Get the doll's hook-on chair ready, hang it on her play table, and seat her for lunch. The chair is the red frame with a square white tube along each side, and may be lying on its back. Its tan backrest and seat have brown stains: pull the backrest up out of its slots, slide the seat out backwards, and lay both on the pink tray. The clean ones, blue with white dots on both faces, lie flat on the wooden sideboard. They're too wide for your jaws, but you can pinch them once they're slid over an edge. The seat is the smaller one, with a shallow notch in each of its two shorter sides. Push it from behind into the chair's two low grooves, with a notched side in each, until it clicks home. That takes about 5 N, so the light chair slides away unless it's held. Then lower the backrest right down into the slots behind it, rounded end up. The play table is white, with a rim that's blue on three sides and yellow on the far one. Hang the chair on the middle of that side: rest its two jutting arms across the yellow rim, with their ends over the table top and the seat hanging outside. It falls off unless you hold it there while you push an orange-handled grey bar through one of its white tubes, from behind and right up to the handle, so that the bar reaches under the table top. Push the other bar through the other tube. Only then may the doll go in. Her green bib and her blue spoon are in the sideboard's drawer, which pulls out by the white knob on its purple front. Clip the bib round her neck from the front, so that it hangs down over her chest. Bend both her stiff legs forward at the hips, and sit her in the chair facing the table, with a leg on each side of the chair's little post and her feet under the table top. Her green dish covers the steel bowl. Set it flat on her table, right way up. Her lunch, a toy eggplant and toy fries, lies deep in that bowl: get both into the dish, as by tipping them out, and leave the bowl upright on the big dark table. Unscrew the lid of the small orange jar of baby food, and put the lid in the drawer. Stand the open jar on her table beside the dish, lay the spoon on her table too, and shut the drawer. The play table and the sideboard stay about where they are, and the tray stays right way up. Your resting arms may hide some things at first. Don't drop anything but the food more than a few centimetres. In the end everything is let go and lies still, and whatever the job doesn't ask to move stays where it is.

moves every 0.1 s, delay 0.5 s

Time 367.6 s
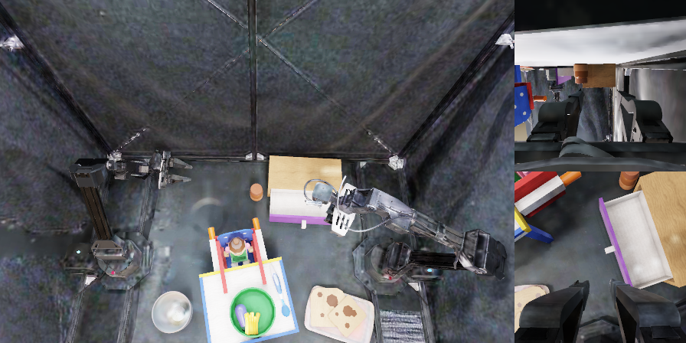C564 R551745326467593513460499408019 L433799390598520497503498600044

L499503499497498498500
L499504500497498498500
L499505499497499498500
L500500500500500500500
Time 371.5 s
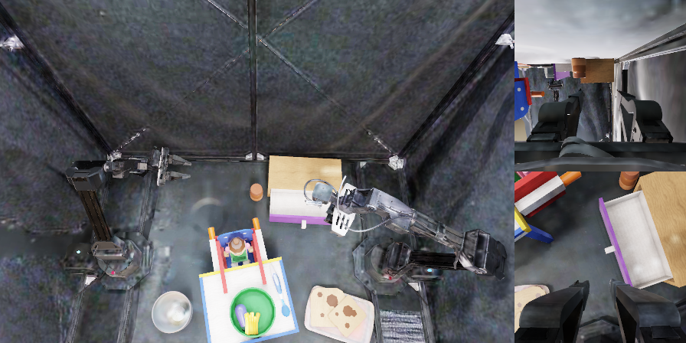C564 R551745326467593513460499408019 L433791392598520498502497600044

L575494498
L575497499
L575499500498498500500
L570499500498498499500
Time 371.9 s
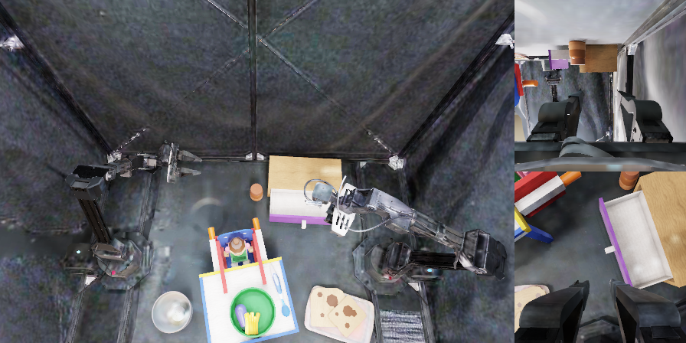C564 R551745326467593513460499408019 L445783390598519498503498600044

L565498500
L553500500
L544501502
L533503503498499500500
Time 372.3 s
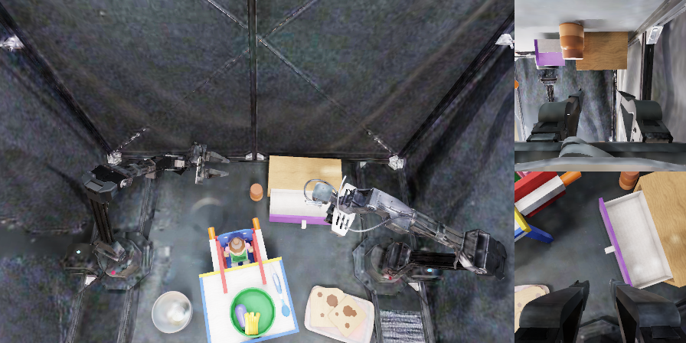C564 R551745326467593513460499408019 L475780387598519497504499600044

L525506502
L514508502
L507509502
L504507502
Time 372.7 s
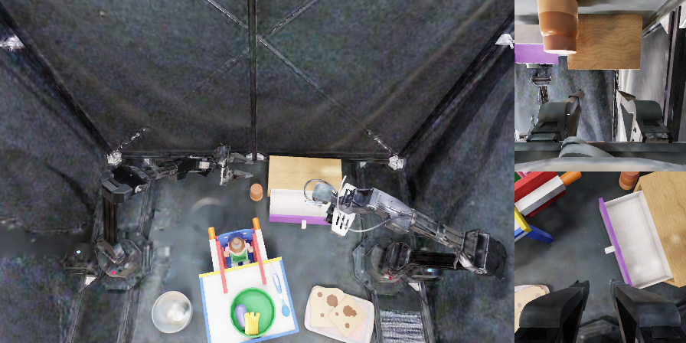C564 R551745326467593513460499408019 L496779385598518497503500600044

L503503502
L503500501
L503501501
L503501501
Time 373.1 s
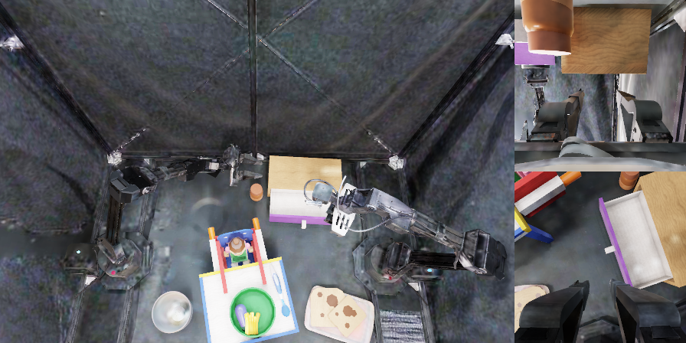C564 R551745326467593513460499408019 L503781385598518497502501600044

L503500501
L503501501
L503501501
L502501501
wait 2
L501506500
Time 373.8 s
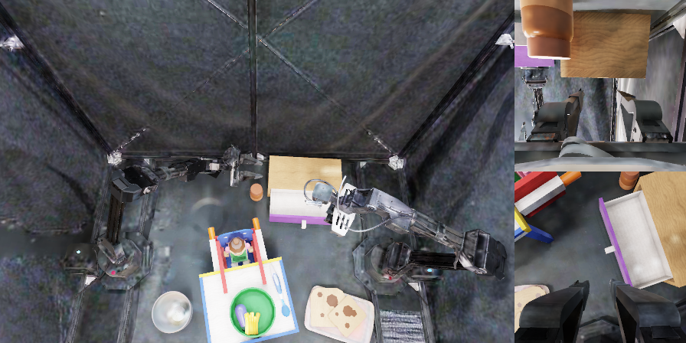C564 R551745326467593513460499408019 L504782386598519498502502600044

L501511500
L501514500
L501511499
L500510500
L501511499
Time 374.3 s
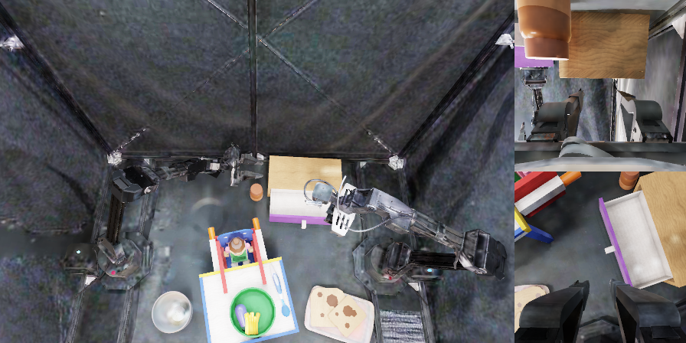C564 R551745326467593513460499408019 L504783386598518498502501600044

L501513499
L500513500
L501511499
L501508500
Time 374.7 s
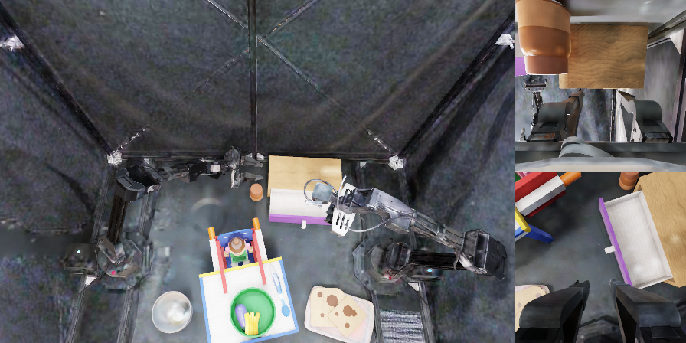C564 R551745326467593513460499408019 L504787386598519498502501600044

L501506499
L500505499
L500504499
L501504499
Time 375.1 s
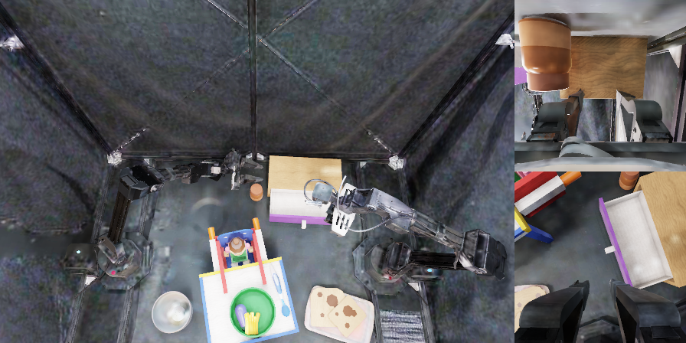C564 R551745326467593513460499408019 L504791386598519498502501600044

L500504500
L500504500
L500504499
L500505499
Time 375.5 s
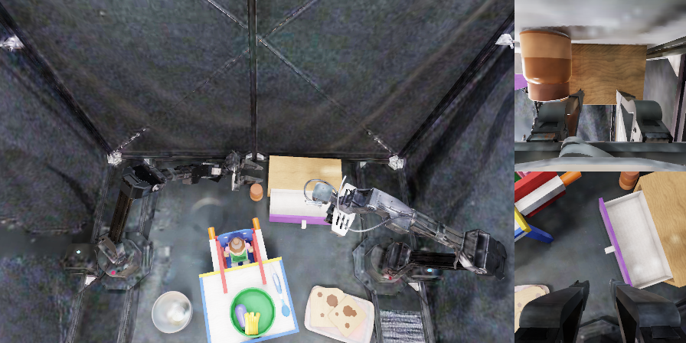C564 R551745326467593513460499408019 L504794386598519498502501600044

L500505499
L501505500
L501504499
L500504499
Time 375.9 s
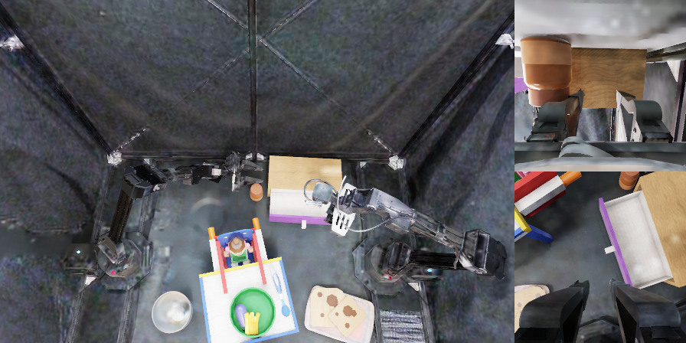C564 R551745326467593513460499408019 L504795386598519498502502600044

L500504500
L500505499
L500504499
L500502500
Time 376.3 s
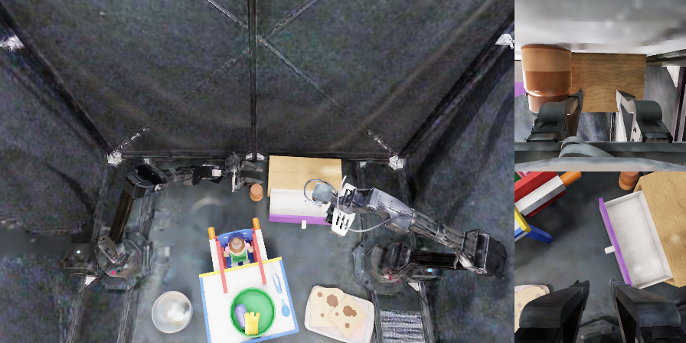C564 R551745326467593513460499408019 L504797386598519498502502600044

L500503500
L500504500
L500505499
L500500500
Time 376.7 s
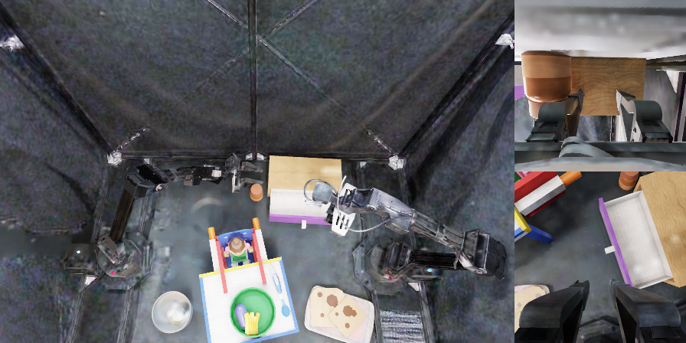C564 R551745326467593513460499408019 L504798386598519498502501600044

L500500500
hold
hold
hold
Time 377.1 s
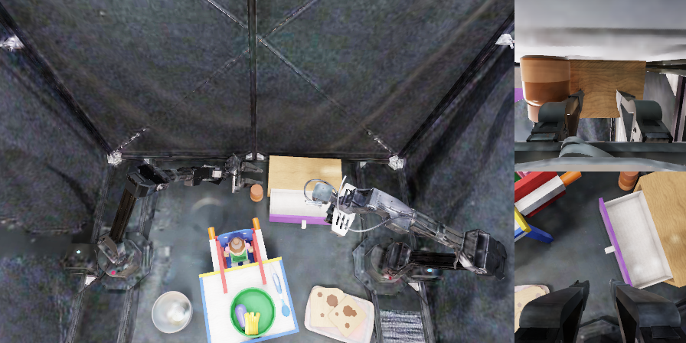C564 R551745326467593513460499408019 L504799386598519498502502600044

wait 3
R507506511499498498506
R514512522499497496506
R526522538498496493515
R533530545497494490512
R537534551496494489518
R537535551495494489513
R538535550495493489519
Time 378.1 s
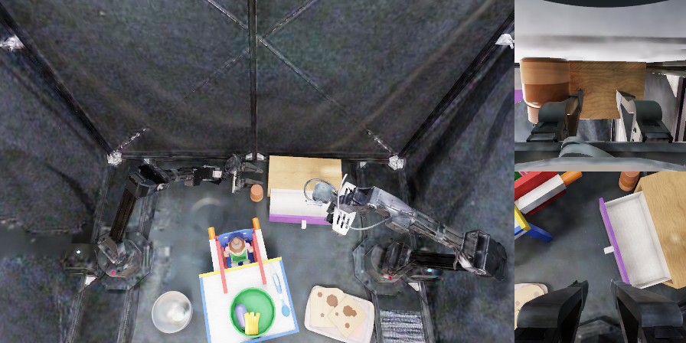C564 R552745328467594513462499407022 L504800386598518498502501600044

R538535550495493490513
R537534551496493490511
R537531554497493490506
R534528550498493491500
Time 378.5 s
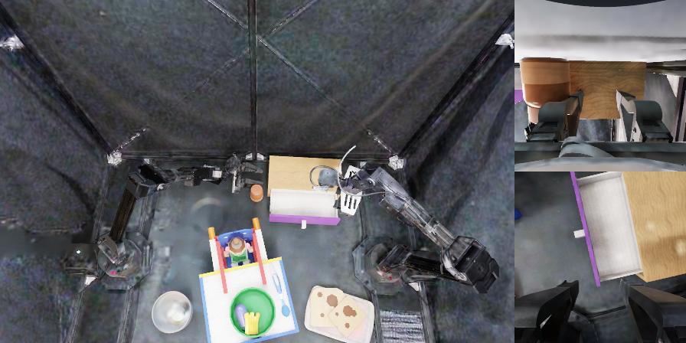C564 R564754345476597509471502404044 L504800386598518498502501600044

R532526547498494492500
R526523538499495493500
R521521530499495494500
R513521519499497497500
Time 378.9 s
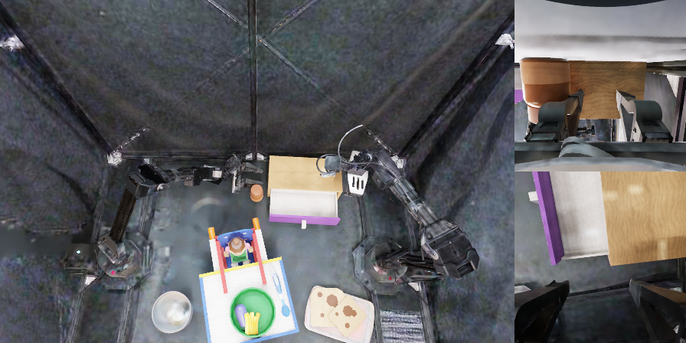C564 R577767363489599502481500402062 L504800386598518498502501600044

R507521511500498498500
R503519504
R502519499
R502516497
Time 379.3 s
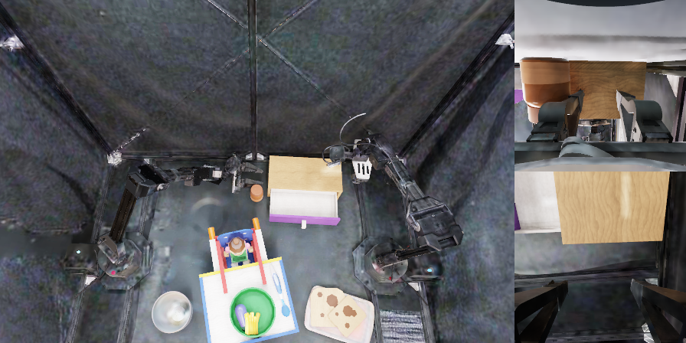C564 R588776378498600499488499401064 L504800386598518498502501600044

R501513496
R501508496
R501504496
R501501496
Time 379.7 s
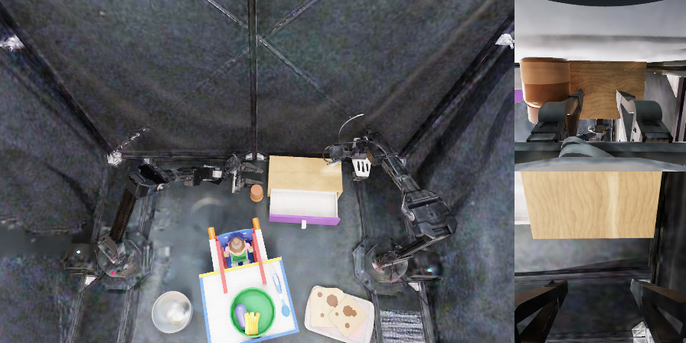C564 R591783383500600500491500400064 L504800386598518498502501600044

R501501495
R501501496
R501501496
R501501496
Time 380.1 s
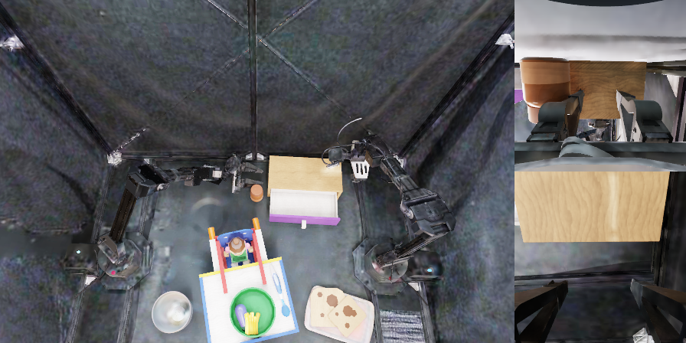C564 R591787383501600500491500400064 L504800386598518498502501600044

R501501496
R501501496
R501501496
R501501497
R501501497
R501501497
R501500498
hold
R501499498
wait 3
R501499498
hold
hold
R500502500
R500506501
R500509501
R500511501
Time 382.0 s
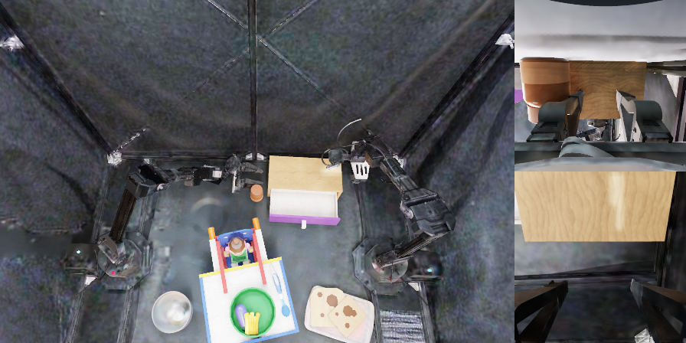C564 R591787382501600499491499400064 L504800386598518498502501600044

R500514500
R500514500
R500512500
R500509500
R500509499
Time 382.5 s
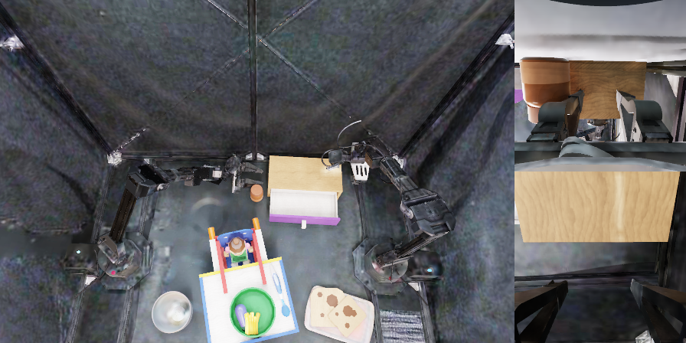C564 R591789382501600499491500400064 L504800386598518498502501600044

R499508500
R500508500
R500508500
R500508499
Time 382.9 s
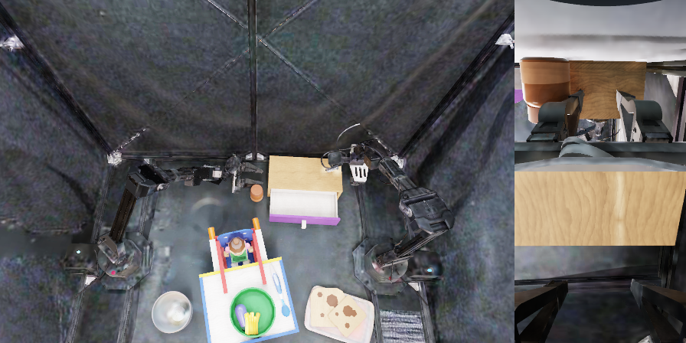C564 R591792382501600500491500400064 L504800386598518498502501600044

R499508500
R500506500
R500507500
R499507500
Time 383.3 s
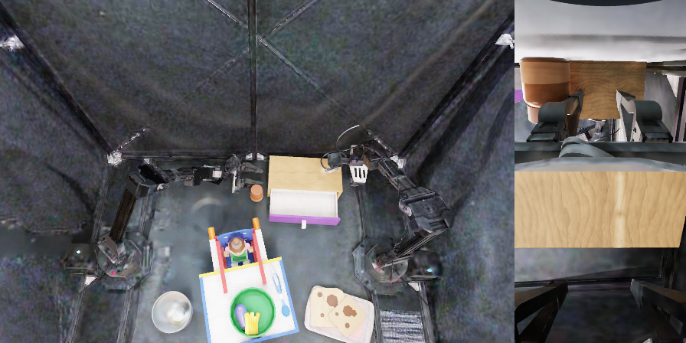C564 R591793382501600500491500400064 L504800386598518498502501600044

R499507500
R500500500
R500500500
hold
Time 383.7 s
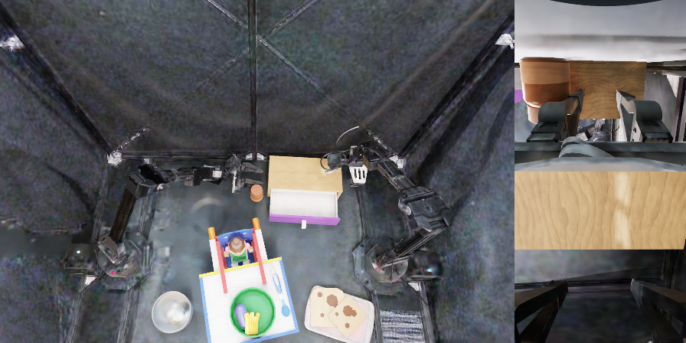C564 R591795382501600500491500400064 L504800386598518498502501600044

R499500502
R499500502
R499500502
R499500502
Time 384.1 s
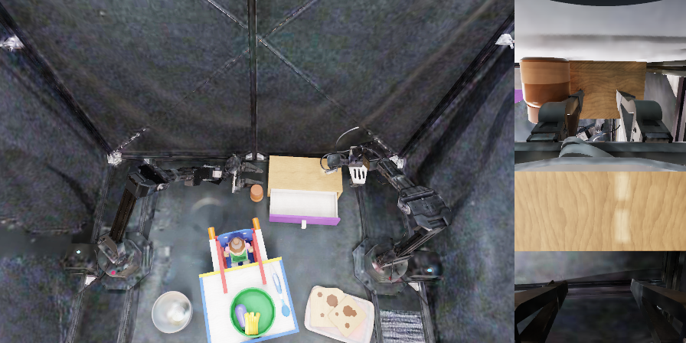C564 R591796382501600499491499400064 L504800386598518498502501600044

R499500502
R499500502
R499500502
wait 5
R500504500
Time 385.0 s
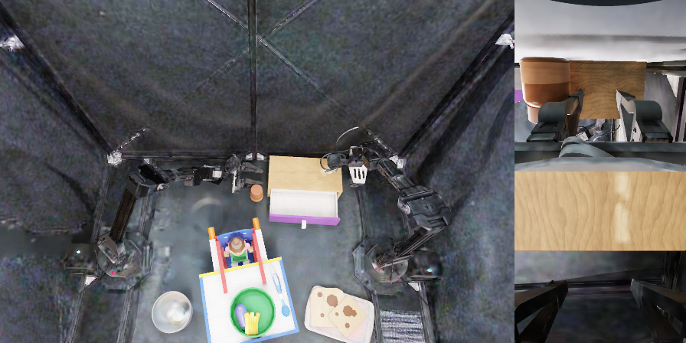C564 R591796382501600499491499400064 L504800386598518498502501600044

R500508500
R500506500
R501505498
R501503496500500500465 L500500500500500500486
R501503496500500500465 L500500500500499500486
R501502496500500500478 L500500500500499500492
R501502496
R501501497
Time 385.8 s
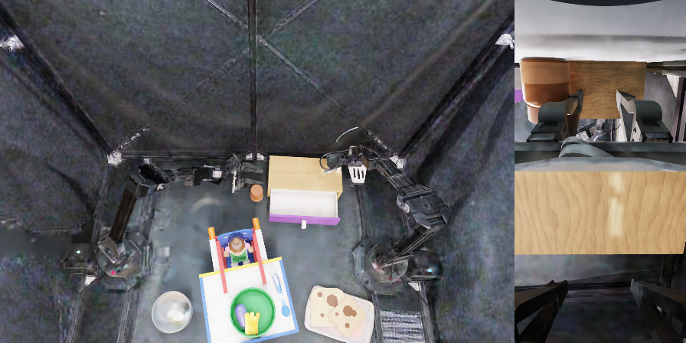C564 R591797383501600500491500400064 L504800386598518498502501600044

R501501496
R501501496
R501501496
R501500497
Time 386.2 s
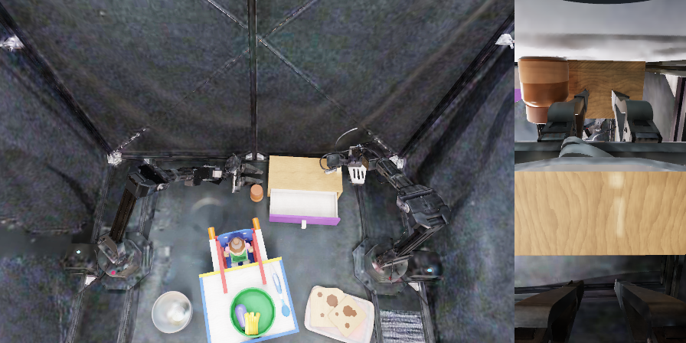C564 R591797383501600500491500400030 L504800386598518498501502600030

R501500497
R501500497
R501500498
hold
R501500498
R501500498
hold
R501500498
R501500497
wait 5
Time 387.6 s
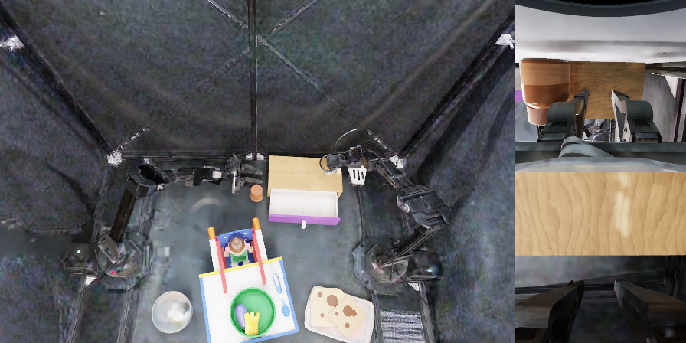C564 R591798383501600500491500400030 L504800386598519499501502600030

hold
hold
hold
R500484500 L488499500
R500468500 L475497500
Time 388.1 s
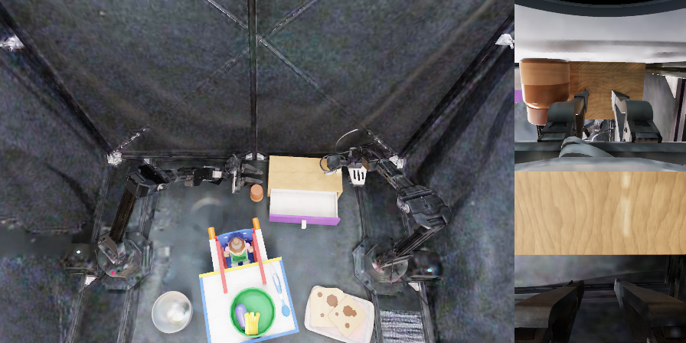C564 R591798382501600500491500400030 L504800386598519499501502600030

R497455501500501500500 L464497502
R494449502501502501500 L458498505
R478451495502507503509 L465499495500507499518
R463454488503512505509 L475501484500515499519
R444459480503515507517 L486503477500519499527
R434463476504518509512 L493504476499520499517
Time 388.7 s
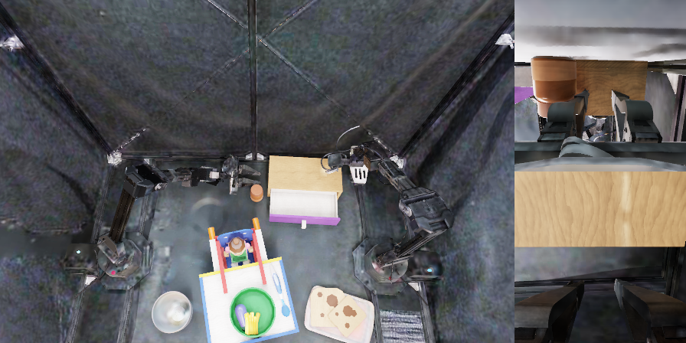C564 R591792381501600499491499400030 L500799385598518498502501600030

R430466474504519509518 L497507481499516499508
R430467474505519509512 L497510486499513499500
R434469476505517509509 L497510491499509500500
R439471478504516509500 L498509495498507500500
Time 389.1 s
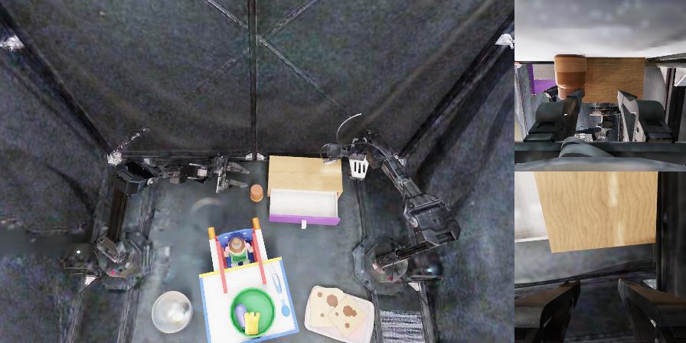C564 R584776379497600501479501402040 L489797382598517488513500599052

R449475483504513507500 L498509498498504501500
R457479486504511506500 L498509501
R468485491503508504500 L498509502
R474489494502506503500 L498508503
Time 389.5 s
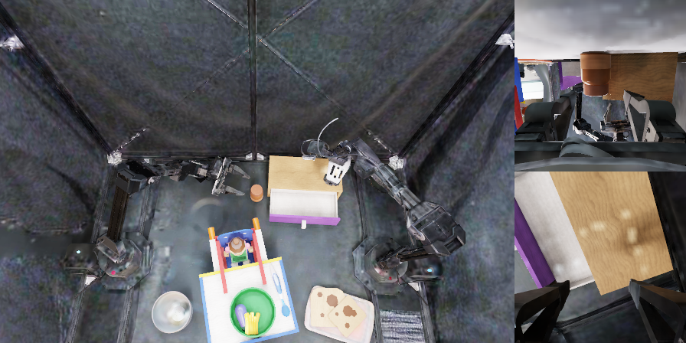C564 R564766371490599506456501410060 L488796375594515470530499595064

R480493497502504502500 L498508503
R484495498502503501500 L498508504
R488497500 L498509503
R492498502 L499506503
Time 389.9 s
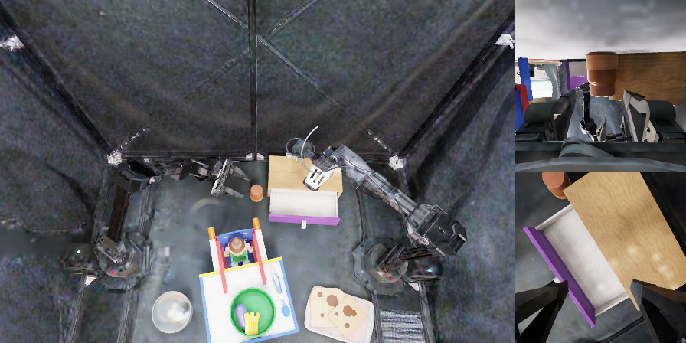C564 R546758364484598513440500420063 L488797373592515464537498593064

R494499503 L499506503
R494500502 L499505503
R494500502 L499505503
R495499501 L498505502
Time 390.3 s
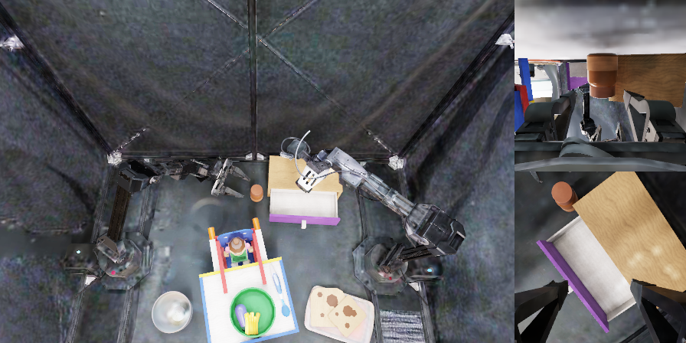C564 R540755361482597516435500424063 L488797373592515464537499593064

R496499501 L498505502
R497499501 L499505502
R497500501 L499504502
R497500501 L499503502
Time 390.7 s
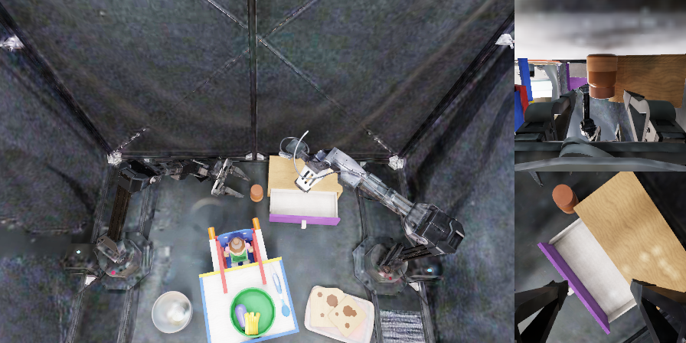C564 R538755362482597516434500425063 L488797373592515464537499593064

R496500500 L499503502
R497500501 L499504501
R497500501 L499503502
R497500501 L499503502
R497500501 L499503502
R497500501 L499504501
R497500501 L498504501
R497500501 L499502501
R497500501 L499502501
R497500501 L499502501
R497500501 L499502501
R497500501 L499503501
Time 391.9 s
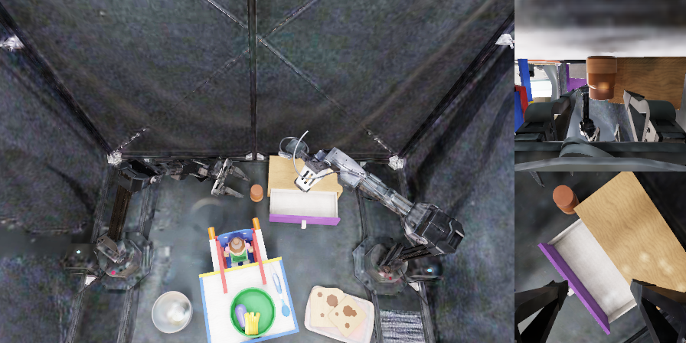C564 R538754362482597516434500425063 L488798373592515464537500593064

R497500501 L499502501
R497500501 L499503501
R497500501 L499502501
R497500501 L505508500
R497500501 L510514497
R497500501 L516515494
R497499501 L520515491
R498500500 L520514490
L519513491
L516510494
L513508495
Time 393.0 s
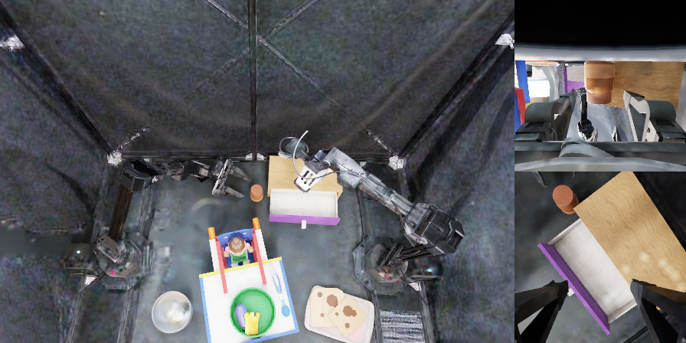C564 R538754362482597516434501425063 L489801374592515465535501594064

L508506496
L504504497
L503502498
L503502498
